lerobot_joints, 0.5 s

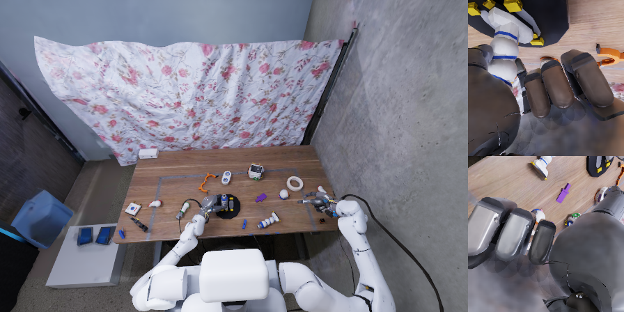R joints -99 -56 63 -134 22 -60 53, 381 -397 289, 10 75 -65, -52 60 60, 94, tips -57 -103 236, -63 -215 241, -20 -140 138, -1 -142 133, 16 -149 128. L joints 60 38 33 -116 32 21 1, 509 31 74, 15 -56 -82, 96 28 -2, 29, tips -84 143 213, -85 187 218, -43 152 124, -25 150 119, -8 162 111. Camera -118 13 1284, 65 -4 -76, -6 -100 1
{"right_j1.pos": -98.5, "right_j2.pos": -56.1, "right_j3.pos": 62.6, "right_j4.pos": -134.2, "right_j5.pos": 21.9, "right_j6.pos": -59.5, "right_j7.pos": 53.2, "right_grip.pos": 100, "right_thumb_x.pos": -57.1, "right_thumb_y.pos": -103.3, "right_thumb_z.pos": 236.2, "right_index_x.pos": -63.0, "right_index_y.pos": -214.9, "right_index_z.pos": 241.3, "right_middle_x.pos": -19.6, "right_middle_y.pos": -140.0, "right_middle_z.pos": 138.0, "right_ring_x.pos": -1.0, "right_ring_y.pos": -141.8, "right_ring_z.pos": 133.2, "right_little_x.pos": 16.1, "right_little_y.pos": -149.3, "right_little_z.pos": 128.0, "left_j1.pos": 60.2, "left_j2.pos": 37.6, "left_j3.pos": 32.8, "left_j4.pos": -115.5, "left_j5.pos": 31.5, "left_j6.pos": 20.8, "left_j7.pos": 0.7, "left_grip.pos": 31, "left_thumb_x.pos": -84.4, "left_thumb_y.pos": 143.1, "left_thumb_z.pos": 212.5, "left_index_x.pos": -85.2, "left_index_y.pos": 186.7, "left_index_z.pos": 218.0, "left_middle_x.pos": -42.8, "left_middle_y.pos": 152.4, "left_middle_z.pos": 124.1, "left_ring_x.pos": -25.0, "left_ring_y.pos": 150.0, "left_ring_z.pos": 118.6, "left_little_x.pos": -8.5, "left_little_y.pos": 161.7, "left_little_z.pos": 111.4}

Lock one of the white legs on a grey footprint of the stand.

{"right_j1.pos": -98.5, "right_j2.pos": -56.1, "right_j3.pos": 62.6, "right_j4.pos": -134.2, "right_j5.pos": 21.9, "right_j6.pos": -59.5, "right_j7.pos": 53.2, "right_grip.pos": 100, "right_thumb_x.pos": -57.1, "right_thumb_y.pos": -103.3, "right_thumb_z.pos": 236.2, "right_index_x.pos": -63.0, "right_index_y.pos": -215.0, "right_index_z.pos": 241.3, "right_middle_x.pos": -19.6, "right_middle_y.pos": -140.0, "right_middle_z.pos": 138.0, "right_ring_x.pos": -0.9, "right_ring_y.pos": -141.8, "right_ring_z.pos": 133.2, "right_little_x.pos": 16.1, "right_little_y.pos": -149.3, "right_little_z.pos": 128.0, "left_j1.pos": 59.6, "left_j2.pos": 37.4, "left_j3.pos": 32.8, "left_j4.pos": -114.0, "left_j5.pos": 31.2, "left_j6.pos": 19.4, "left_j7.pos": 1.0, "left_grip.pos": 0, "left_thumb_x.pos": -84.2, "left_thumb_y.pos": 142.5, "left_thumb_z.pos": 212.8, "left_index_x.pos": -85.4, "left_index_y.pos": 187.1, "left_index_z.pos": 218.1, "left_middle_x.pos": -42.8, "left_middle_y.pos": 152.4, "left_middle_z.pos": 124.1, "left_ring_x.pos": -25.0, "left_ring_y.pos": 150.0, "left_ring_z.pos": 118.6, "left_little_x.pos": -8.5, "left_little_y.pos": 161.7, "left_little_z.pos": 111.4}
